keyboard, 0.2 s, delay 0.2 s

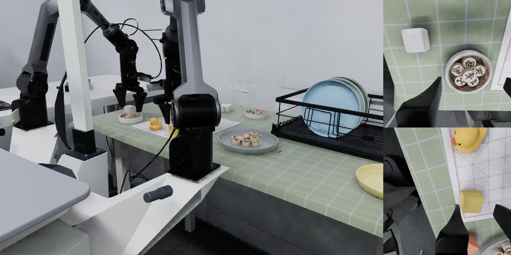R -52 310 1067, 0 100 0, 82 0 57, 58. L -233 317 1262, 0 100 -1, 72 0 -70, 99. Camera 372, 0 30 95, 100 0 0

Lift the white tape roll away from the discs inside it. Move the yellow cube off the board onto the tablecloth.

R> d1 f6 s1 x3 L> f6 s1 x1
